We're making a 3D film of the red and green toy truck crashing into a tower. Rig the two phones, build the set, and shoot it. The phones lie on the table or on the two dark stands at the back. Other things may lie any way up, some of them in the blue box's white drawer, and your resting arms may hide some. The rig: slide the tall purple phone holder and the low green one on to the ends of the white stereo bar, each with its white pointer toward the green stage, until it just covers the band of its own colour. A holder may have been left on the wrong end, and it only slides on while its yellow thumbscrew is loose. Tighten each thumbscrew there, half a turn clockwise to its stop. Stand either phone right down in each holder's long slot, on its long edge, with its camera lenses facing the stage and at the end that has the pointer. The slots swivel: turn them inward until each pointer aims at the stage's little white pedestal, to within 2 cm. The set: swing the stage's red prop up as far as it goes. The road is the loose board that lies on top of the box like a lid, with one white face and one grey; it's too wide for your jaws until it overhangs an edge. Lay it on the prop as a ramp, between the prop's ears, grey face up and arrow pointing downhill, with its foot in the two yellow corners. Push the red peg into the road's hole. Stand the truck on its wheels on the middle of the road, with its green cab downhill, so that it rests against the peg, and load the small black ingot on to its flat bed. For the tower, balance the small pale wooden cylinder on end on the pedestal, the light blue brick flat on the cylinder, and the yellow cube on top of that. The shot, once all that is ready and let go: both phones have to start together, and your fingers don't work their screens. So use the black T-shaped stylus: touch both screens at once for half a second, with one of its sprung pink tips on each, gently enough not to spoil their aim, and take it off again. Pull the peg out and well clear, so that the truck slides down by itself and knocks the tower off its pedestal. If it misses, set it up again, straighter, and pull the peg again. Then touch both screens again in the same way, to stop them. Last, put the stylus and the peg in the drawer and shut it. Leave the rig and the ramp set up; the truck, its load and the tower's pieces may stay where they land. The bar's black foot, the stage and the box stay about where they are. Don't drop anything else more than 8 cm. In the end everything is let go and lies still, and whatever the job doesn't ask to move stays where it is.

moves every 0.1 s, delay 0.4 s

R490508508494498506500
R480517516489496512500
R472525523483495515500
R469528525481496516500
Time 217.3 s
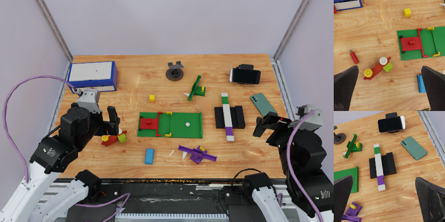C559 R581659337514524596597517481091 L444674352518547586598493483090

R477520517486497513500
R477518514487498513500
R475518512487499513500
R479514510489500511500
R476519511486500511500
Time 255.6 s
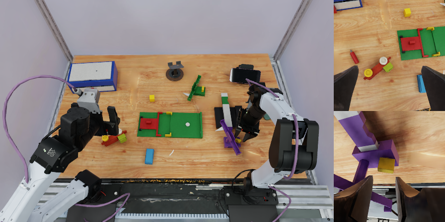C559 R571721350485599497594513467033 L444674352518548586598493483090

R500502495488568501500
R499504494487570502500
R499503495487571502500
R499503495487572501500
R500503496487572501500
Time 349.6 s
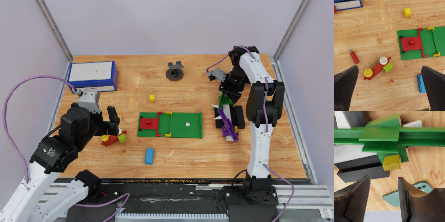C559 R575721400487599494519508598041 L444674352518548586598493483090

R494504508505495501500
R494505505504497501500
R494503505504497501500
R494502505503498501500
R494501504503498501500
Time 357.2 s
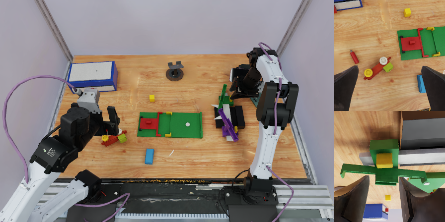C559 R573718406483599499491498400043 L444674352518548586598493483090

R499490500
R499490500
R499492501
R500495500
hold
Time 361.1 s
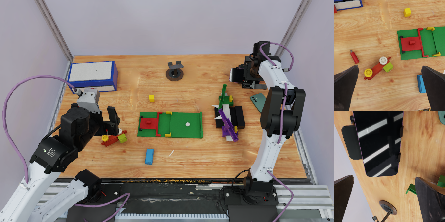C559 R591712428523585548488552415090 L444674352518548586598493483090

R509497501505502495500
R509499499504502495500
R508496500504502495500
R508493501505502495500
R508492501505502496500
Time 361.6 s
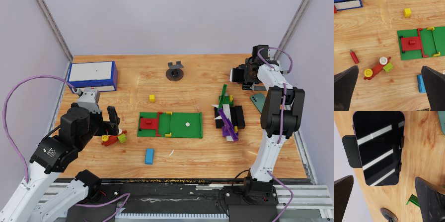C559 R592714428526583550488554417090 L444674352518548586598493483090

R507492501504501496500
R506491501504501496500
R506490501504501496500
R506491501504501496500
R504493501503501497500
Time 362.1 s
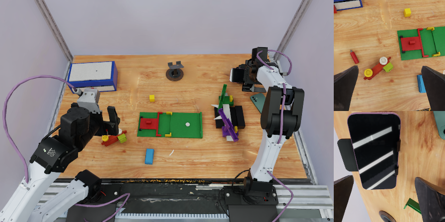C559 R593715428527582550488554417090 L444674352518548586598493483090

R503497501
hold
R500503499
R499504499
R499503499
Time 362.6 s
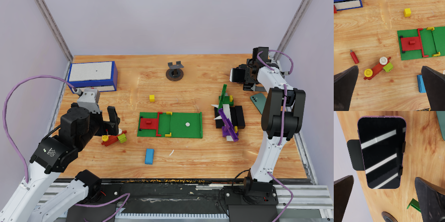C559 R594712429531579553489559420090 L444674352518548586598493483090

R499503499
R499503499
R499502499
R499502500
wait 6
R501505506500499501500
R502509512501498501500
R502514515
R503517518
R502514518
R501509518502498502500
R501504517503499502500
R501504517503499502500
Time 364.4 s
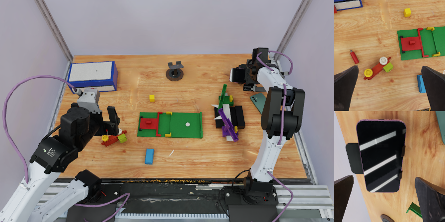C559 R595717430531580552490557418090 L444674352518548586598493483090

R501504513503499501500
R501506513
R501506513
R501506512
R501506511
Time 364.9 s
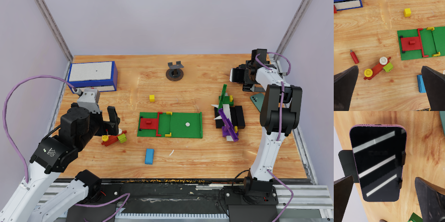C559 R596720432531580552490557419090 L444674352518548586598493483090

R502504511501499502500
R502501510
R501501510
R500502507
R499502507
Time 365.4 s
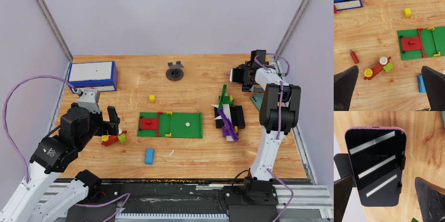C559 R596721433531580552489557419090 L444674352518548586598493483090

R499502507
R499503505
R499503502
R499503500
R499503500
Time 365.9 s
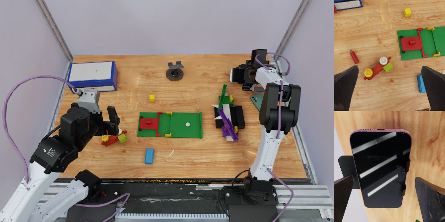C559 R596721435530579553489558419090 L444674352518548586598493483090

R499503500
R499503500
R499503500
R500503500
R500503499
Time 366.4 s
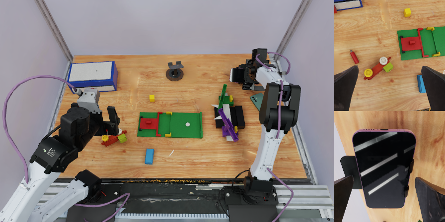C559 R596721436529579554489559420090 L444674352518548586598493483090

R500502499
R500502499
R500502499
R500502499499500500460
R500502499499500500460
R500503497499500500460
R500503497499500500460
R500503497499500500460
R500503497499500500460
R500503497
R500502497
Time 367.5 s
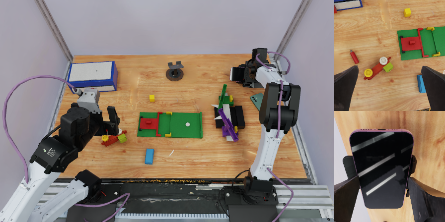C559 R596721436529579554489559420070 L444674352518548586598493483090

R500503497
R500503497
R500503497
R500503497
R500503497
R500502497
R500502497498500500490
R500501497
R500498497497500500490
R500496498497500500490
R500492498496500500490
R500488498497500500490
R500481498
R500475497499500500490
R500465499
R500455500503500500490
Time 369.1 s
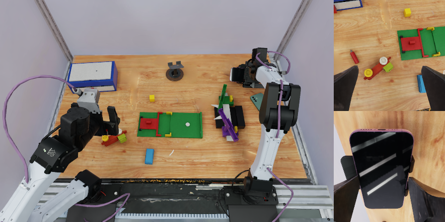C559 R596721435528581551489556418070 L444674352518548586598493483090

R501451503505501499490
R501448506508501499490
R501449508509501499490
R502450510511501499490
R502451511511501499490
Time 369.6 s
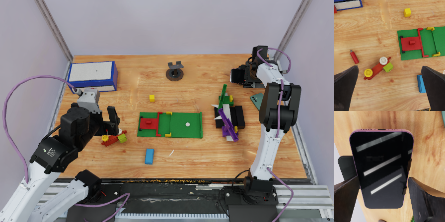C559 R596720433528584547489551415070 L444674352518548586598493483090

R502451511511501499490
R502451511511501499490
R502451511512501499490
R502454511512501499490
R502460509510501499490
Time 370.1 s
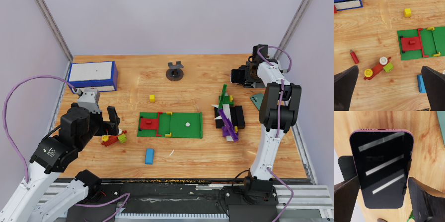C559 R596719432528585545489549414070 L444674352518548586598493483090

R501470508508501499490
R501484506505501499490
hold
R500512500
R500514500
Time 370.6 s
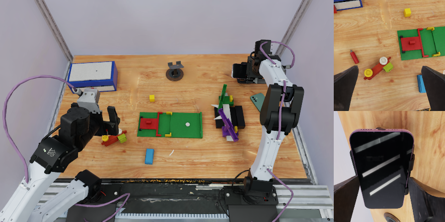C559 R596706435529579553490558419070 L444674352518548586598493483090

R500514500
R501513500
R501513500
R501513499
R501513499
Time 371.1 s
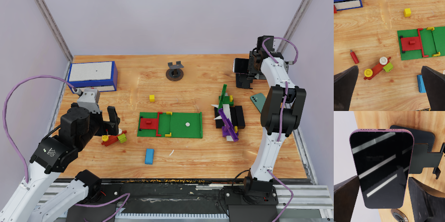C559 R596704435529579555489559420070 L444674352518548586598493483090

R501511499
R501508499
R501503499
hold
R500497500
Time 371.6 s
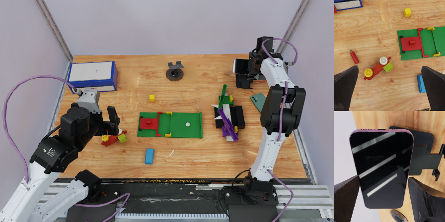C559 R596706435529579554489558420070 L444674352518548586598493483090

R500497500
R500498500
R490492490497497505490
R480485481495495509490
R472481473492493513490
R465469470494492515490
R462454471498491517490
R460443474503491517490
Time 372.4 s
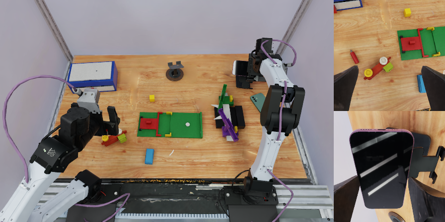C559 R595709433527582550489554417070 L444674352518548586598493483090

R456443473504490518490 L514496506500500495460
R452450470503490518490 L527493512500500491460
R450461467500489519490 L537489517500500487466
R447473462497488519490 L544487520499501486492
R447480459496488520490 L545483520500501486500
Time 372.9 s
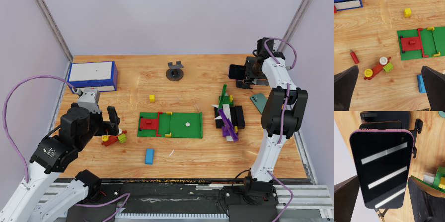C559 R588702425512587548487549414070 L444674352518548586598493483079

R448482458495488520490 L546480519500502486500
R447480458496488521490 L548481518500502486500
R447476459497488521490 L548482518499502486500
R447476458497488521490 L549483517499503486500
R447476459497487522490 L550483516498504486500
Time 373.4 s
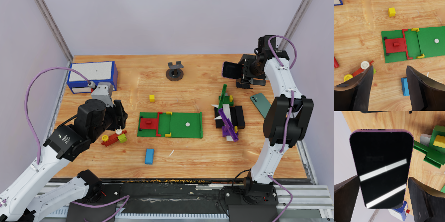C559 R574694415491588547487546412070 L461676358527552581596481480045

R447476460498487522490 L551483515498505485500
R449477461498487522490 L551483513498505485500
R449479462499487522490 L553481513498505485500
R449479464500487522490 L554482513497506485500
R450479467501488521490 L553483513497506486500
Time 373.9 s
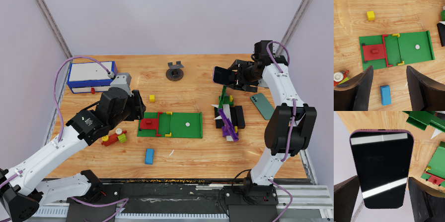C559 R561690405473585544488543410070 L475676365532555577594473479045

R452486467501488520490 L553484512497506486500
R455493466500488519490 L553484511497506486500
R459499465498489518490 L552484511497506486500
R467500470497490515490 L549484510497505488500
R473497476498492513490 L543485508497505489500
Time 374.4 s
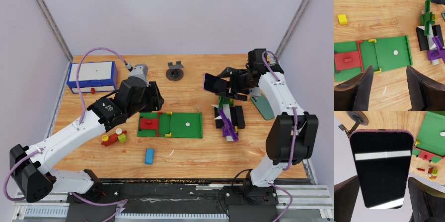C559 R548689394455580539490538408070 L492676372542555572590462478045

R478494480499493512490 L538485506498505490500
R480492481499494511490 L532486504499504491500
R481490482499494510490 L527487502499504492500
R483487485499494509490 L522487500500503494500
R485486487499495509490 L519487499500503494500
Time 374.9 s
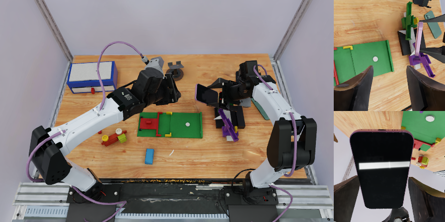C559 R540696386445577531492533406070 L508675378550555568585452477045

R486485488499495508490 L518487499501503495500
R486485488499495508490 L519488500501503495500
R486486488500495508490 L519489500501503495500
R486486488499495508490 L520489500500503495500
R488487489499495508490 L518489499500503495500
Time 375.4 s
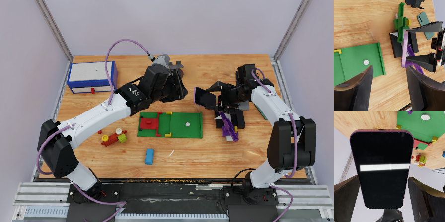C559 R539697385444577530493532406070 L512675379552554566583449477045

R491490491499496506490 L516487498501503495500
R495494493498498504490 L513489496501503496500
R497498495498499502490 L511489496501503496500
R499500496 L511489496501503496500
R500501498 L511489496501503496500
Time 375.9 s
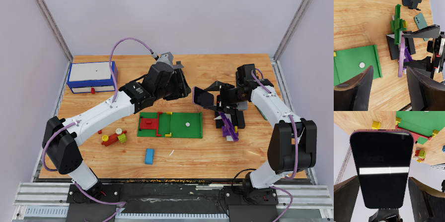C559 R536694383439574529494533406070 L515675381553554566582448477045

L510489496501503496500
L509490497501502497500
L506493498
L503497499
hold
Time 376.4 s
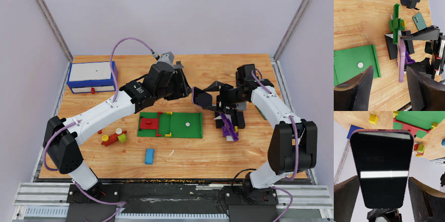C559 R536693381437573527495531405070 L516674380555553565581446476045

hold
hold
L499502500
hold
hold
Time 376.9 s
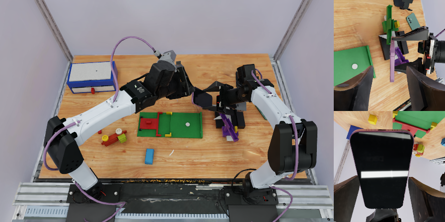C559 R536693381437573527494531405070 L518673380556552565580445475045

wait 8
L506503502500501499500
L513504505501502498500
L518508507501502498500
L520509508501502497500
L519506508501502497500
L516502508502502496500
L514497507502501496500
L512495506503501496500
L511494505502501497500
L510494505502501497500
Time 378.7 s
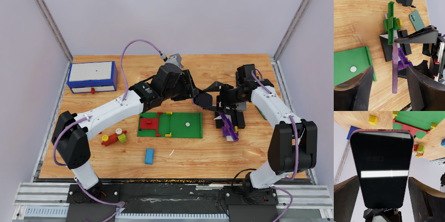C559 R536693381437573527494531405070 L523680383556554563580446475045

L509495505502500497500
L509495504502500497500
L508496503
L507495503
L505493503
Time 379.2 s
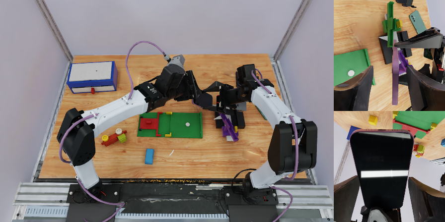C559 R536693381437573527494531405070 L525682384557554563580446474045

L504492502
L503492502
L503492502
L503493502
L502494501
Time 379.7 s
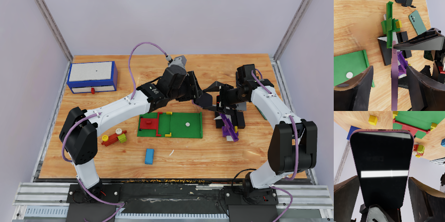C559 R536693381437573527494531405070 L527683385557553563579445474045

L502495501
L501497500
hold
hold
hold
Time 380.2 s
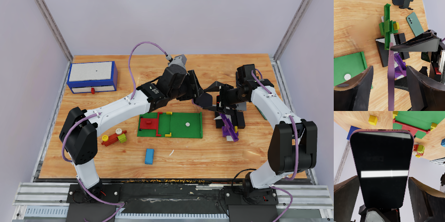C559 R536693381437573527494531405070 L528682385558551563578444473045

hold
L499501500499501501460
L499501500499501501460
L499501500499500501469
L500501499499501500493
L500501499500501500493
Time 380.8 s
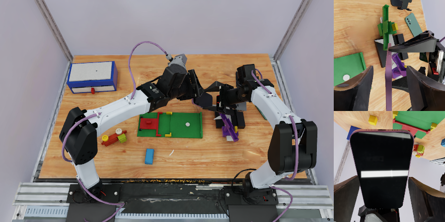C559 R536693381437573527494531405070 L528681385558551563578444473032

L500501499500501500493
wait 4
R500500500500500500521
R500500500500500500521
R500500500500500500520
hold
L498500503
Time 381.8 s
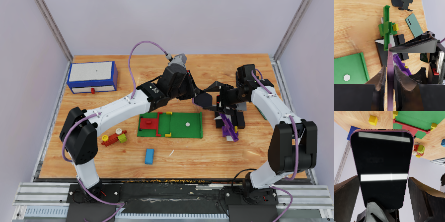C559 R536693382437573528494531405070 L528681385558551564579444474008

L498500503
L498500503
R504499492498498500500 L498500503
R508499485496497500500 L498500503
R516494480495496500500 L498500502
R523489477495495499500 L499500502
R530483482498495497460 L499499502
R532478487502494495460 L500498502
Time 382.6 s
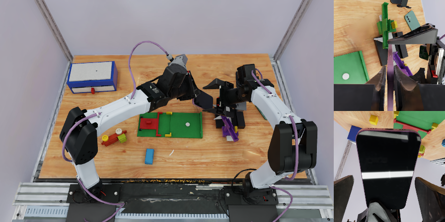C559 R536693381437573527495531405090 L528681384559552562578444472008

R523480489505489492466 L500498502
R514485489505484490493 L500498502
R503492489505479488500 L500498502
R499500491503477485500 L500498501
R496508492502476483500
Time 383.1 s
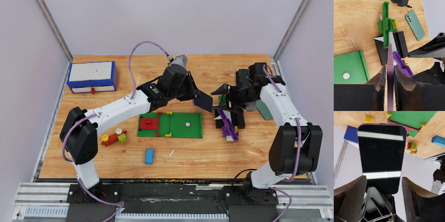C559 R546686377439575525502533406047 L528682384559552562578444473008

R495509491501475482500
R496508492502476481500
R498507492503476481500
R499508492503476481500
R500508493503476481500
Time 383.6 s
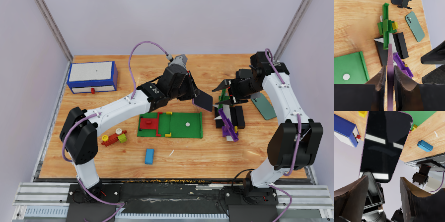C559 R543682377443580518528540413045 L528682385559551563578444473008

R500508494503476480500
R500508494503476480500
R499507496503477481500
R498506498503478483500
R499506499502483485500
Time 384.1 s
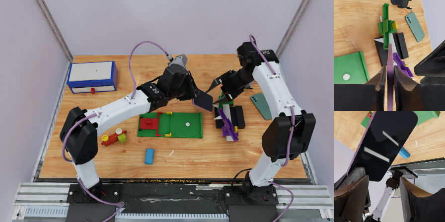C559 R539681376453588512558540429045 L528682385559551563578444473008

R500506500501486488500
R504507498500492490500
R506507499499495492500
R507508498498497494500
R507508498497498494500
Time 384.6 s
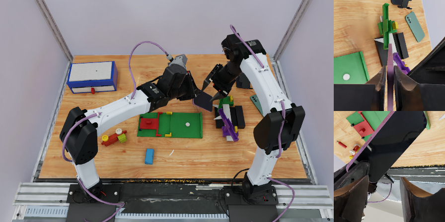C559 R534679376464593510579536450045 L528682385559551563578444473008

R506508499497498495500
R506507499497499495500
R505506500498499496500
R503505499498499497500
R502502499
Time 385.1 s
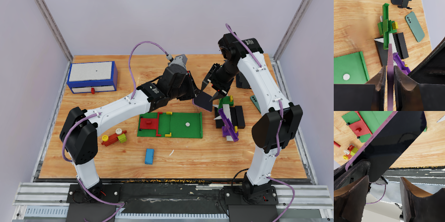C559 R534680376465593509581534452045 L528682385559551563578444473008

hold
hold
hold
L495492502508501503493
L491485503515502506493
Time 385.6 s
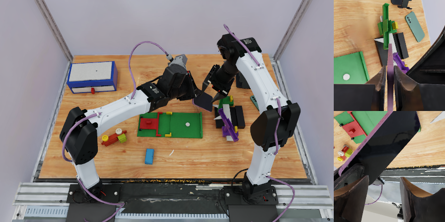C559 R535681376469595506582530452045 L528682385559551563578444473008

L488481501522503509493
L487476497526504510493
L490473492528504510493
L495472490528504510493
L499477488528503510493
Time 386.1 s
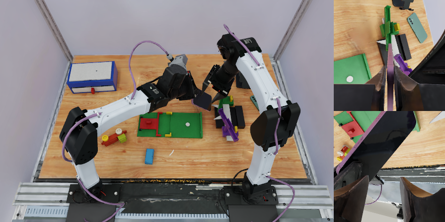C559 R535681376469595506583530452045 L526682386557550565581450468008

L499483488528503511493
L498487487527501512493
L497487487527500512493
L496483486528499511493
L495480485528498510493
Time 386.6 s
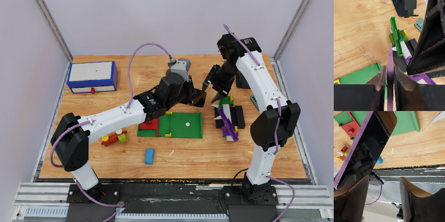C559 R535681376469595506583530452045 L524678382555537575583473452008

L494480483528496509493
L494480482527495508493
L497489481523496508493
L499496482519496508493
L501500485515496507493
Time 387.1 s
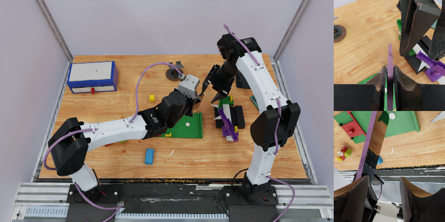C559 R535681376469595506583530452045 L525680374552523582584505445008

L500500490511497506493
L502507493507498506493
L502513494504498507493
L503517493503499507493
L504519492502500507493
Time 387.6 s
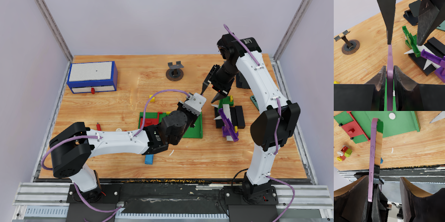C559 R535681376469595506583530452045 L526679367550510586584521449008

L504518492502501507493
L503516493502501507493
L504515492502501506493
L504516492501501506493
L503514493501500506493
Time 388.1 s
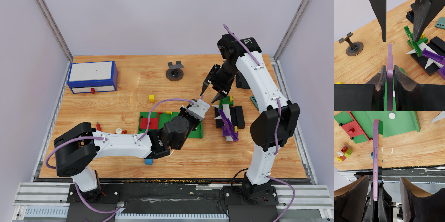C559 R535681376469595506583530452045 L526682366548509587583526451008

L502512495500500505493
L501510496501500505493
L501509497500500504493
L501509497500501504493
L501509496500501504493
